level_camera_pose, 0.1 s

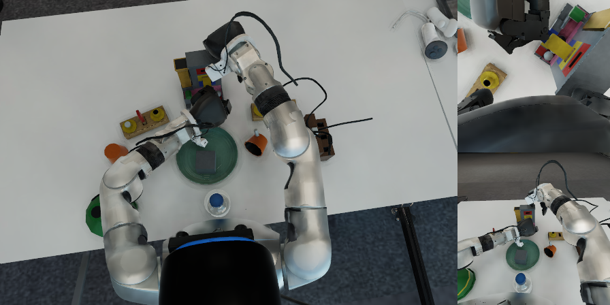R -6 556 390, 0 100 -4, -68 3 73, 85, tips -30 34 121, -30 133 122, -53 48 55. L -56 665 345, -12 78 61, 98 0 19, 21, tips 24 67 121, 28 104 117, 58 47 55. Camera 725, 0 96 29, 100 0 0
R498639347500600496432503573085t500500500i500500500m500500500 L486666336488578561598500519021t500500500i500500500m500500500

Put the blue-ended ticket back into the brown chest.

R499641347501600494432505573090i500499500 L487666334489578562598499518000
